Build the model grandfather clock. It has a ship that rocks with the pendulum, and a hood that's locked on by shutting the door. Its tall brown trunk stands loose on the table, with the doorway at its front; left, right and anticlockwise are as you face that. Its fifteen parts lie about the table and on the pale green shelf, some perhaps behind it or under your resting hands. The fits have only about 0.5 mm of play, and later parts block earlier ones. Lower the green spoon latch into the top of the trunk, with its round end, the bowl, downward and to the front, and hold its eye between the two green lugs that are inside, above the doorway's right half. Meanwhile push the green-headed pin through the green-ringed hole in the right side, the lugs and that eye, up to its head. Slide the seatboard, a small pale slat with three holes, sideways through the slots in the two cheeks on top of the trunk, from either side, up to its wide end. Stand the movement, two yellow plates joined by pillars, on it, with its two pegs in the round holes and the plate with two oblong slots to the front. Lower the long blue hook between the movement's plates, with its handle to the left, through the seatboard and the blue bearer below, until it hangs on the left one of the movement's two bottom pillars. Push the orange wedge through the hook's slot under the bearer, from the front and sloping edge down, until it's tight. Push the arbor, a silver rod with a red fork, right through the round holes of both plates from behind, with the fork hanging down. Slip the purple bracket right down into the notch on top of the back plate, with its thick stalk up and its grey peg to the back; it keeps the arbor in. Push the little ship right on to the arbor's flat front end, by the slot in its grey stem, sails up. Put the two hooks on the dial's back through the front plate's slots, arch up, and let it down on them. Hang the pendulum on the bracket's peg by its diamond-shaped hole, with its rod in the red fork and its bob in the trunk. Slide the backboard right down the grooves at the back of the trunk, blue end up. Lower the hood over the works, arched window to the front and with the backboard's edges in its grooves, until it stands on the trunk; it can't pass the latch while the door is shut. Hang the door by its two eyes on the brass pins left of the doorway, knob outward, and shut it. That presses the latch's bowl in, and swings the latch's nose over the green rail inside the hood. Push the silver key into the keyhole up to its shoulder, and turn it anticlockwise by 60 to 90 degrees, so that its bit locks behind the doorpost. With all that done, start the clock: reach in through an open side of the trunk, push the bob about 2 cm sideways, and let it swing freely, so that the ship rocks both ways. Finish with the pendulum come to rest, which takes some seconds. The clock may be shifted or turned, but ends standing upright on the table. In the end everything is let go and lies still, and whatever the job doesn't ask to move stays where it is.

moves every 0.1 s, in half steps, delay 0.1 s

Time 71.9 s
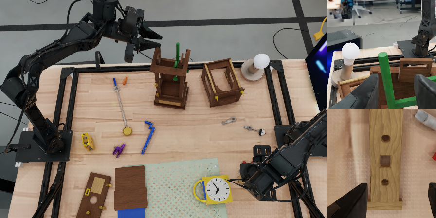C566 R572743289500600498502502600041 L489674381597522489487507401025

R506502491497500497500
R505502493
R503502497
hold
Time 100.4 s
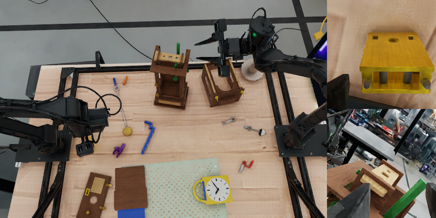C566 R517674376401498484488445583038 L411738320484599501524505403065

L498510499
L498510499
L498512499
L498510499
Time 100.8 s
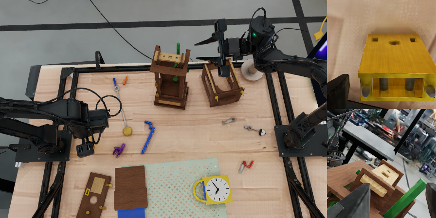C566 R517674376401498484488445583038 L411740320484599501524505403065

L498510499
L498510499
L498508499
L498504499500502500460
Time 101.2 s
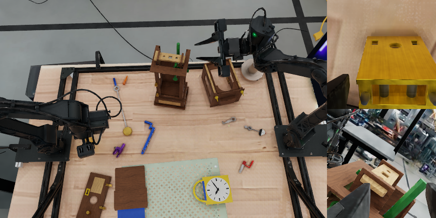C566 R517674376401498484488445583038 L411742320484599501524505403065

L498502499500502500460
L498500499500500500460
L498500499500500500460
L500500500500500500460
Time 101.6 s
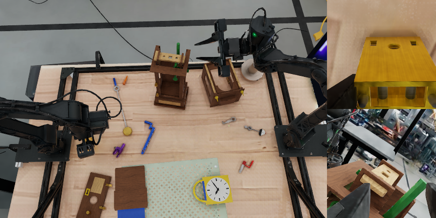C566 R517674376401498484488445583038 L411742320484599501524505403052

L500500500500500500460
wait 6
R492490473500500504500 L498488499
R485478446503500508500 L500474500
R479472429504500510500 L502466501
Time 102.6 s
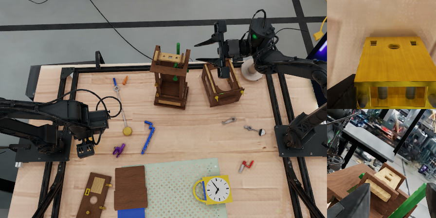C566 R516672371401495484489444582038 L411740320484599501524505403052

R488480456503502508500 L502476501
R488484456503502508500 L510468496496500494490
R486478445505502509500 L519454490494500489490
R482474432506502511500 L525444486493500484490
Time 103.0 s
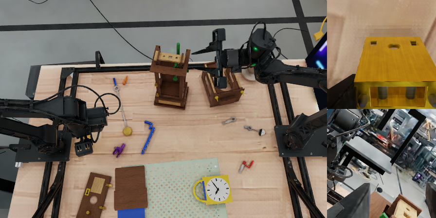C566 R513668360402490485493441580038 L412733319487599499524502403052

R489482457505502509500 L515464491496502490490
R489482457503500508500 L520470489493502486490
R486478445504500510500 L526464483490502481490
R483474430506502511500 L532458480487502478490
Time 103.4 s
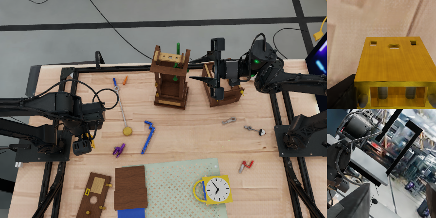C566 R510664350402485485497438578038 L416726316497600494524495403052

R489482457503502508500 L520472487493500486490
R491480458503502508500 L520474487493500484490
R489478446503502510500 L525468480490502481490
R485472429504502512500 L531462478487502478490
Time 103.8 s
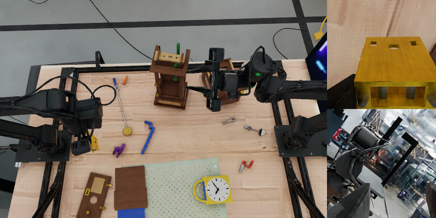C566 R507659339403479486502435576038 L421720313508599488522486403052

R490482455503500508500 L521474485491500485490
R492482456503500508500 L519476484491500485490
R490474444504502510500 L523470479489502480490
R485470431506502513500 L528464474487502478490
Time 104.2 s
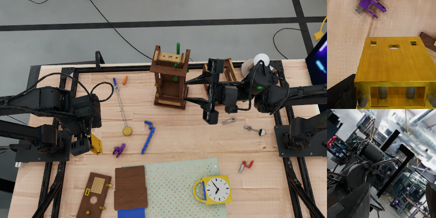C566 R505655327405474485507433574038 L425715309520596480519477405052

R489480457505502509500 L518476482491502485490
R491480458503502508500 L518474483491502485490
R488478445503502510500 L522468479488502482490
R487472430504502512500 L526460472485502479490
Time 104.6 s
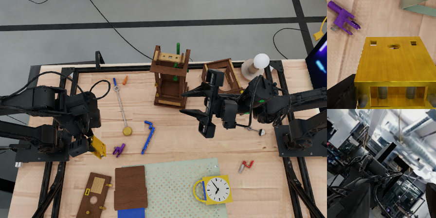C566 R503651316406468485512431572038 L429710305530592473515468407052

R492482456503502508500 L516474481490500487490
R492482456501500507500 L518474483491500485490
R488478443503500508500 L523468479488502482490
R489472431503502510500 L528462474485502479490
